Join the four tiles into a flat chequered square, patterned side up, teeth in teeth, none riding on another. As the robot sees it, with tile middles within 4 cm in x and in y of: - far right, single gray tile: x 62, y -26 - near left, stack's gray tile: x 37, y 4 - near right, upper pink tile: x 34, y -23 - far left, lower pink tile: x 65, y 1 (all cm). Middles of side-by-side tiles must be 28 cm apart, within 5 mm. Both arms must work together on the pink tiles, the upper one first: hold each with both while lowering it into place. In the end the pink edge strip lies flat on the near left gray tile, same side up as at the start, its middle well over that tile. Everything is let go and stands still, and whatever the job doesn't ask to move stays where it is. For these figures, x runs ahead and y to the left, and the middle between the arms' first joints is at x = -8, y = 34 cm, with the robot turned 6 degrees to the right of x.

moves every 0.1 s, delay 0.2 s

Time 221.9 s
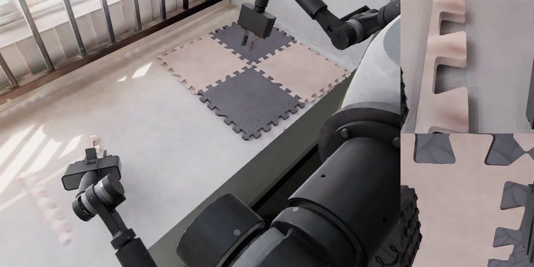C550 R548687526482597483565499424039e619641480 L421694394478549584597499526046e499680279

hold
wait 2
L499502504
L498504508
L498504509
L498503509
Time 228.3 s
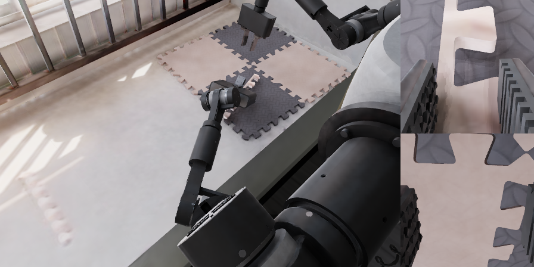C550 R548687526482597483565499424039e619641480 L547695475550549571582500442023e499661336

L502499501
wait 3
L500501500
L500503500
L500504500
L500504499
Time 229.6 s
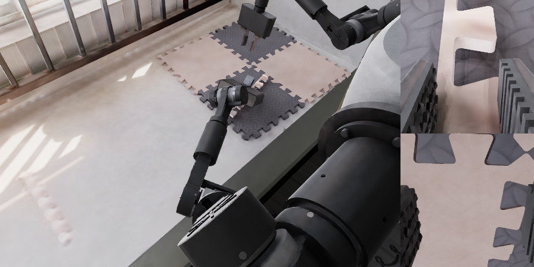C550 R548687526482597483565499424039e619641480 L550697476551550570581501441023e500659339

L500502500e495498501
L499504499
L499503499
L500503499
L500503500
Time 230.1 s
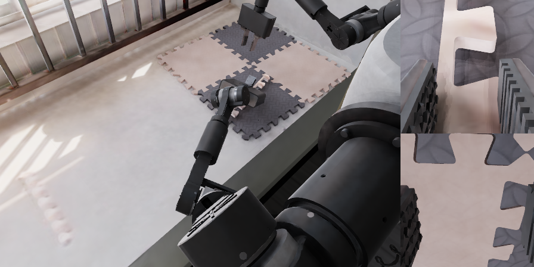C550 R548687526482597483565499424039e619641480 L552697476552549570580500440023e500658340

L499504500
L499503500
hold
hold
hold
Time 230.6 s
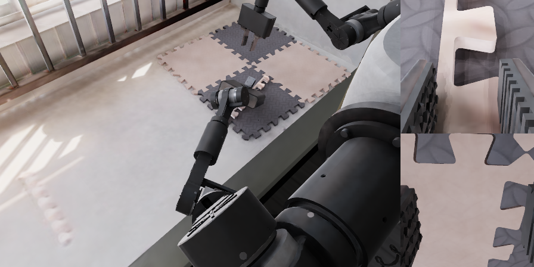C550 R548687526482597483565499424039e619641480 L552698476552549570580500440023e500658340

hold
L500500499500500500524
L500500500500500500524
L500500500500500500512
hold
hold
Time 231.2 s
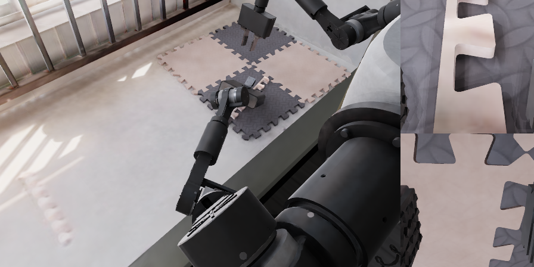C550 R548687526482597483565499424039e619641480 L552698476552549570580500440046e500659340

hold
L500494500
L500489501
L496477495
L491468487
L489466485
L489467485
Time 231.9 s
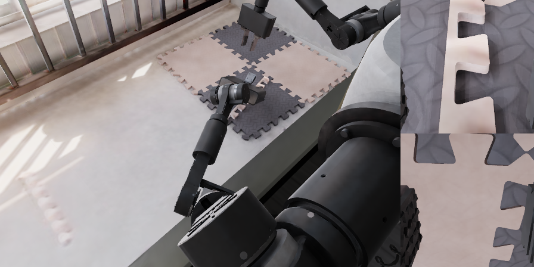C550 R548687526482597483565499424039e619641480 L550689474552550570580500441046e498659338

L493481492
L497496498
hold
hold
hold
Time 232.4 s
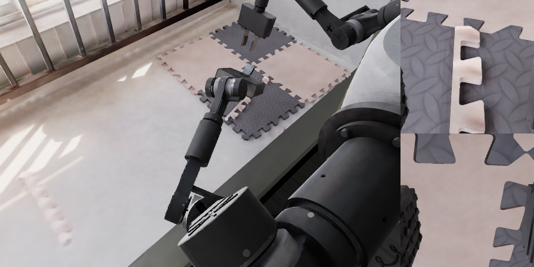C550 R548687526482597483565499424039e619641480 L548680470552549570580500440046e494660335

hold
hold
hold
hold
hold
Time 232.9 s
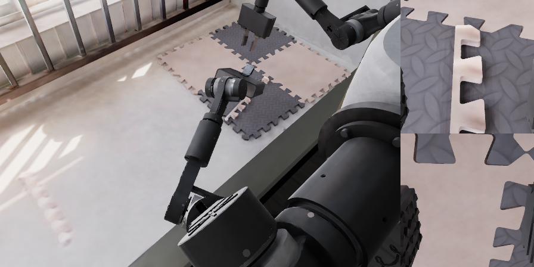C550 R548687526482597483565499424039e619641480 L547680470552549570580500440046e494660335

hold
hold
hold
hold
hold
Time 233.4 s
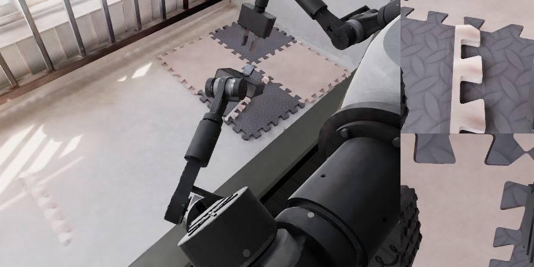C550 R548687526482597483565499424039e619641480 L547680470552549570580500440046e494660335

done
